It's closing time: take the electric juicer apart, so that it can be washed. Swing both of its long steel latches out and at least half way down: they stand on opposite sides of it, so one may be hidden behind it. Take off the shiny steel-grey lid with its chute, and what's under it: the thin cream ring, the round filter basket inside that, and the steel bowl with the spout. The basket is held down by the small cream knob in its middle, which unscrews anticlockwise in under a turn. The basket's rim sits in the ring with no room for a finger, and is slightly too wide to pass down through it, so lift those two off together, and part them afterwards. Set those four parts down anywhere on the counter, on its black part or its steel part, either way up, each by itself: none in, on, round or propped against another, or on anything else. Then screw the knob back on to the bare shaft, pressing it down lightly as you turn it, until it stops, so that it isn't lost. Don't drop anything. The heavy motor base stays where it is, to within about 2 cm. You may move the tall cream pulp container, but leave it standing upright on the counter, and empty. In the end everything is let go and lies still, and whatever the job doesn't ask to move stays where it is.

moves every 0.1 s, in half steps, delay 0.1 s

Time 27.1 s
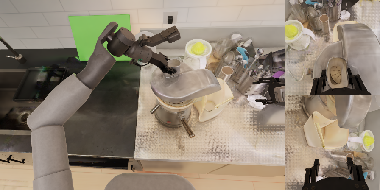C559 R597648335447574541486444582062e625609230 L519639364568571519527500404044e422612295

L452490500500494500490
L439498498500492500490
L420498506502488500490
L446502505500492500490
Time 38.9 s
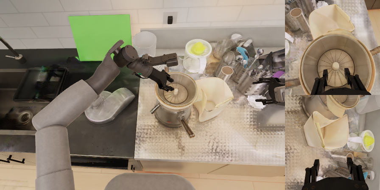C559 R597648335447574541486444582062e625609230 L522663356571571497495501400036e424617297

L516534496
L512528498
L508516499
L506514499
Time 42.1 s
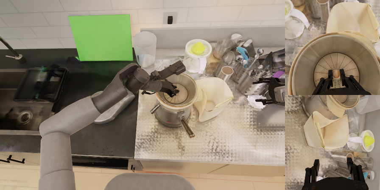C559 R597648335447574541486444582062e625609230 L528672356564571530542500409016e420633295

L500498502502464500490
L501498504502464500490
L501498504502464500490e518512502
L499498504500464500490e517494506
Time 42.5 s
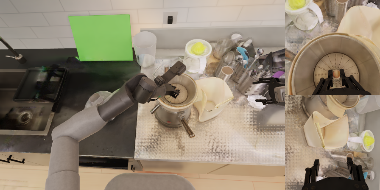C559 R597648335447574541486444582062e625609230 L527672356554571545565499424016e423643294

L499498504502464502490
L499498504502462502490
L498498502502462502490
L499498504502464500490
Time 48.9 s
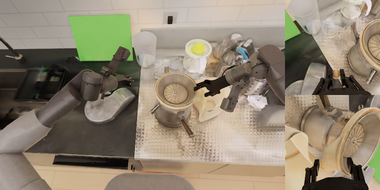C559 R552671350443581511420442515062e609611267 L475654362536571561586500448016e389620276

R492510503
R490512501
R492512501
R492512501
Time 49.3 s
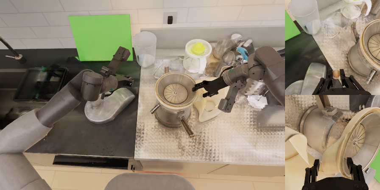C559 R550673350443581511420442516062e608613268 L475654362536571561586500448016e389620276

R492510501
R494506499500498500460
R498502498500498500460
R500502498500498500460
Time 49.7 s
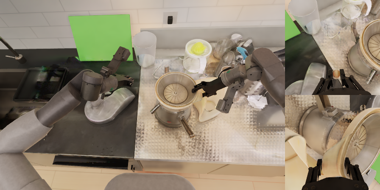C559 R549674351443581511420442515048e608613268 L475654362536571561586500448016e389620276

R500500498498500502460
R498500498498500500460
R500500500500500500460
R500500500
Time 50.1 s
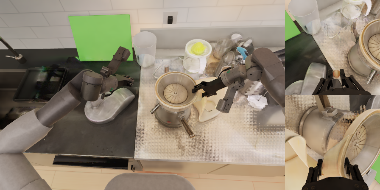C559 R549674350442581511420441515047e608613269 L475654362536571561586500448016e389620276

hold
hold
hold
R500488500
R500476500
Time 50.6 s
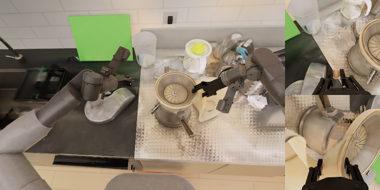C559 R549674350442581511420441516047e608613268 L475654362536571561586500448016e389620276

R500458502
R497446504
R497436504
R497432506
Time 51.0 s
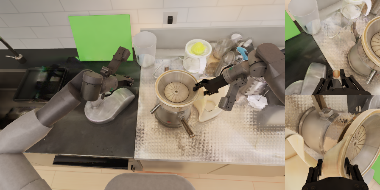C559 R550668350443581510420442516047e607610268 L475654362536571561586500448016e389620276

R497430506
R497432506
R499454506
R499478506e500502502
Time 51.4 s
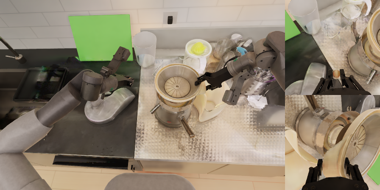C559 R549657350443581510420442516047e606604268 L475654362536571560586500448016e389620276

R498492502e502510502
R494490503
R496490503
R496490503
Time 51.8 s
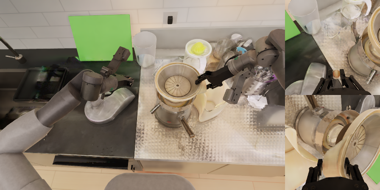C559 R550656350443582510420442516047e606605268 L475654362536571560586500448016e389620276

R498492502
R498494502
R500496502
hold
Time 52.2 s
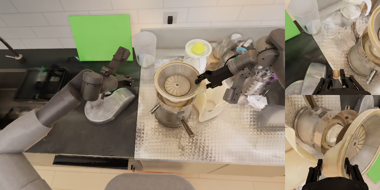C559 R549656350443581511420442515047e607605268 L475654362536571560586500448016e389620276

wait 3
R526496486500506500490
R553492471500512500490
R568492467500516500490
R540496479500508500490
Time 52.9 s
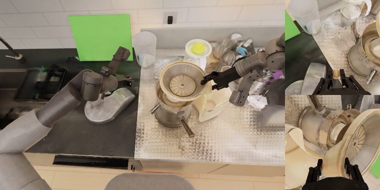C559 R556654347443581514422441520047e611605262 L475654362536571560586500448016e389620276

R539500477500508498490
R550500469500512498490
R568500465500518500490
R542500478500510500490
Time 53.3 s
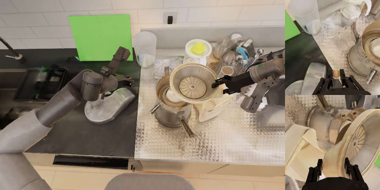C559 R566654342444581519424441526047e617606253 L475654362536571560586500448016e389620276

R542504478500510500490
R552506469500514500490
R570508465500520498490
R540506479500512498490
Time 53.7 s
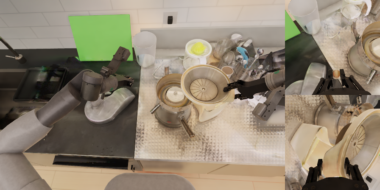C559 R575654337446581524426441532047e621608245 L475654362536571560586500448016e389620276

R538504479500510500490
R553506471500514500490
R570508465498518500490
R539506477498510498490
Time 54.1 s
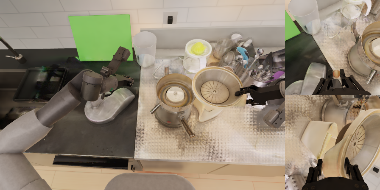C559 R585655332448581529430441540047e624611236 L475654362536571560586500448016e389620276

R538504479500512500490
R551506471500514500490
R570508465500518498490
R540502479500510498490
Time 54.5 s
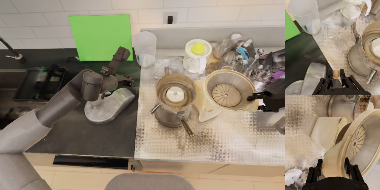C559 R597656325452581534435441548047e626615227 L475654362536571560586500448016e389620276

R540502481502512500490
R551502473502516500490
R568506465500518500490
R540502479500510500490
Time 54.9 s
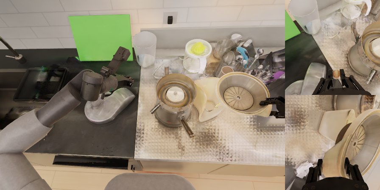C559 R607657320456581539440441554047e626619219 L475654362536571560586500448016e389620276

R540502481500510500490
R553504473500514498490
R566506465500520500490
R540504479500512500490
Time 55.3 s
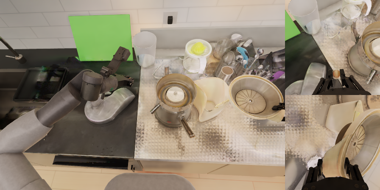C559 R617658315460581543445441560047e626622213 L475654362536571560586500448016e389620276

R542502480500512500490
R553504473500514498490
R568506465500518500490e493496465
R540504479500510500490e497486476
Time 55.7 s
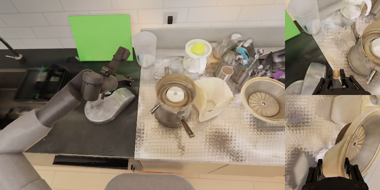C559 R627658310464580547452441564047e625625208 L475654362536571560586500448016e389620276

R541518474498510498490
R552524469498514498490
R556522468498516500490
R547532474498514500490e495486476
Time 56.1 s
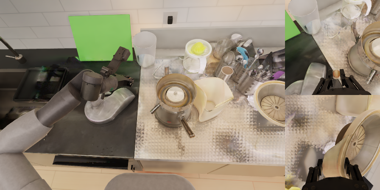C559 R637660305469581551458441569047e624624203 L475654362536571560586500448016e389620276

R547544474498512500490e495482476
R537542473496510499490
R528550480496508499490
R522562485498506500490
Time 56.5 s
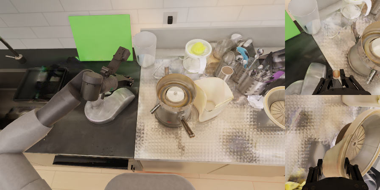C559 R645667301474581553464441572047e623623199 L475654362536571560586500448016e389620276

R520554483
R511556489
R506566497500502500490
R503572494e500490500
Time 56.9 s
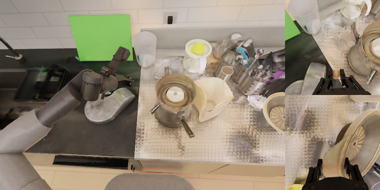C559 R649678299475581554465441573047e623623198 L475654362536571560586500448016e389620276

R501570496e503486506
R499580492
R497582492
R499556492
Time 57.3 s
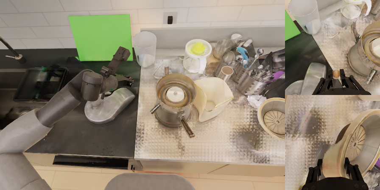C559 R649690299475580555466439572048e623622199 L475654362536571560586500448016e389620276

R504560487494500499490
R507574489494502499490
R506580485492502497490
R506570483492500497490
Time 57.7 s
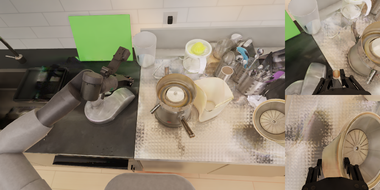C559 R648701300474579556467438571049e624622202 L475654362536571560586500448016e389620276

R506560481494500499490e505486526
R506552483494500497490e505486522
R500536486494500499490
R496524497
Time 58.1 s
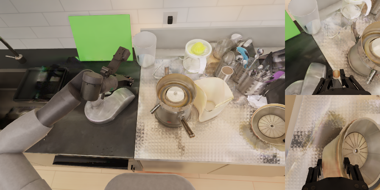C559 R650711298475580554466441573049e625621206 L475654362536571560586500448016e389620276

R497524496
R499522496
R499520494
R499520496
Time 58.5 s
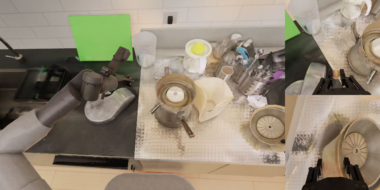C559 R649714299475580554467440573049e625621208 L475654362536571560586500448016e389620276

R497520494
R499522492
R499518490
R499514490
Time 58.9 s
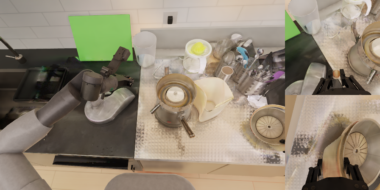C559 R650716299475580555467440573048e626621210 L475654362536571560586500448016e389620276

R497512490
R497512490
R497512490
R497512490
R497510490
R499510492
R499510492
R499508490
R499508490
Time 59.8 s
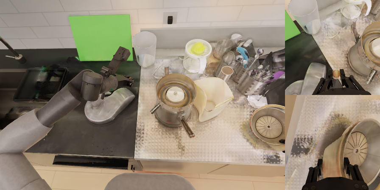C559 R649717299475580555467440573047e626621210 L475654362536571560586500448016e389620276

R499508490
R499508490
R499508490
R501508492
R501508492
R501508492
R490502487493504505490
R482498482489510511490
R473494481490512515490
R476488487492514515490
R477486491494514515490
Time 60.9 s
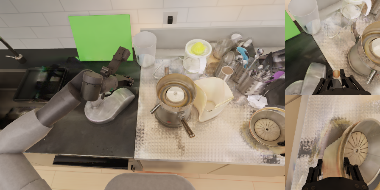C559 R645717296472582550477443579048e625620208 L475654362536571560586500448016e389620276

R479486495496512513490
R486486504499508508490
R491490507501508508490
R491492505501508508490
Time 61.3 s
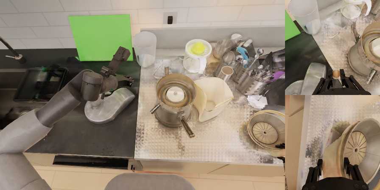C559 R641716293469582548487447584047e625620205 L475654362536571560586500448016e389620276

R490496503499508508490
R490496503499508508490
R492498503499506506490
R492500501499504506490
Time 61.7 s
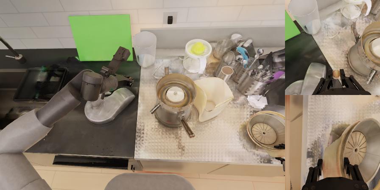C559 R639716292468582547494448585047e625620205 L475654362536571560586500448016e389620276

R494500501499504504490
R496500503
hold
hold
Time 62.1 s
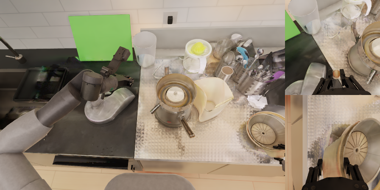C559 R638717292467582547496449586047e625620205 L475654362536571560586500448016e389620276

hold
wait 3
R499502504498500500508
R497506506494500501500
R495510507492500499500
